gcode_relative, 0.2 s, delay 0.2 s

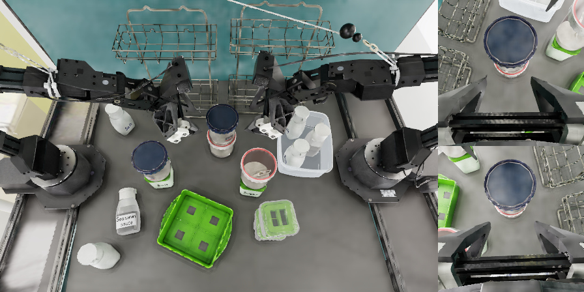R 82 -81 194, 11 63 -77, 98 -20 -2, 62. L 83 59 188, 15 -66 -74, -97 -23 0, 63. Camera -258 -1 701, 45 0 -89, -2 -100 -1

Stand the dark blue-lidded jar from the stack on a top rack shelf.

T1 G91 G1 X1.0 Y3.6 Z-4.0
T2 G91 G1 X0.8 Y-2.4 Z-2.9
